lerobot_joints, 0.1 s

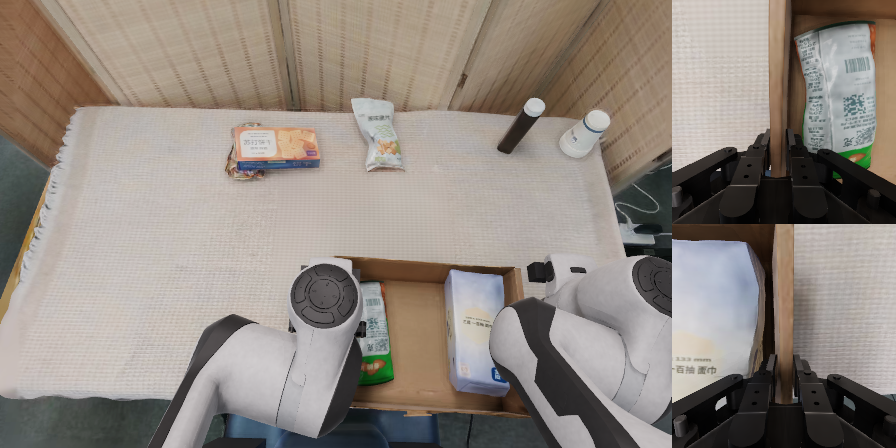R joints -26 -21 9 -165 4 144 -64, 326 -359 145, -1 -1 -100, -4 -100 1, 13. L joints 26 -23 -69 -153 -34 139 -56, 315 -3 141, 0 0 -100, -4 -100 0, 12. Camera 232 -15 858, 38 0 -93, 2 -100 1
{"right_j1.pos": -26.4, "right_j2.pos": -20.6, "right_j3.pos": 9.1, "right_j4.pos": -164.8, "right_j5.pos": 3.9, "right_j6.pos": 143.6, "right_j7.pos": -63.6, "right_grip.pos": 16, "left_j1.pos": 25.9, "left_j2.pos": -23.4, "left_j3.pos": -68.8, "left_j4.pos": -153.2, "left_j5.pos": -34.3, "left_j6.pos": 139.1, "left_j7.pos": -56.5, "left_grip.pos": 14}

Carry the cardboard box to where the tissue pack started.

{"right_j1.pos": -26.3, "right_j2.pos": -20.3, "right_j3.pos": 8.9, "right_j4.pos": -164.4, "right_j5.pos": 4.8, "right_j6.pos": 143.9, "right_j7.pos": -64.3, "right_grip.pos": 0, "left_j1.pos": 25.8, "left_j2.pos": -23.4, "left_j3.pos": -68.6, "left_j4.pos": -153.5, "left_j5.pos": -34.5, "left_j6.pos": 139.3, "left_j7.pos": -55.9, "left_grip.pos": 0}
